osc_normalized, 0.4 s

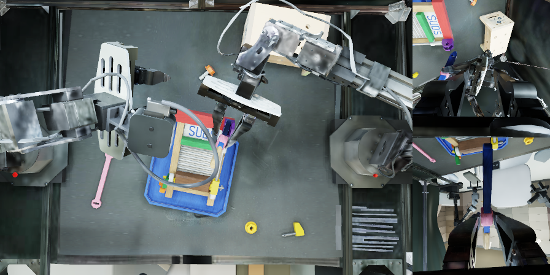R 15 -42 286, -75 32 -57, -40 -92 1, 18. L 91 59 399, 30 -57 -77, 88 -15 45, 36. Camera -4 -1 859, 5 -2 -100, 1 -100 2

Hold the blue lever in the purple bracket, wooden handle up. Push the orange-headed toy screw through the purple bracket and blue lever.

[-0.002, 0.001, 0.000, 0.000, 0.000, 0.000, 1.00, -0.276, -0.077, 0.013, -0.009, -0.089, -0.146, -0.17]
